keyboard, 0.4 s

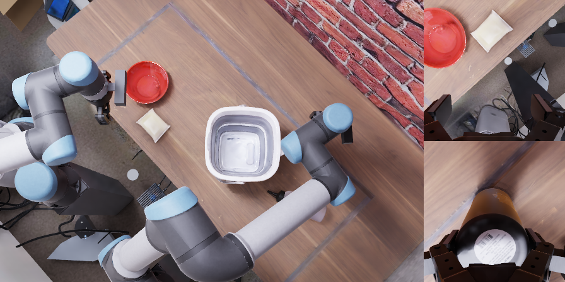R 326 1308 250, 0 100 0, 3 0 -100, 71. L -301 1161 324, 0 100 -2, 1 -2 -100, 85. Camera 1465, 0 98 18, 100 0 0

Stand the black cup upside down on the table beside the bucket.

R> f2 x40
